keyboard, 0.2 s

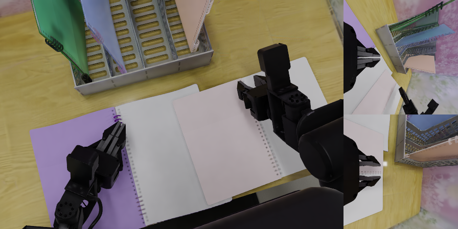R 178 763 228, -21 80 56, 94 1 34, 32. L -114 744 119, 34 44 83, 93 -2 -37, 5. Camera 839, 0 98 21, 100 0 0

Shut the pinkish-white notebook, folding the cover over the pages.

L> d25 f15 w3 i1 e3 x5
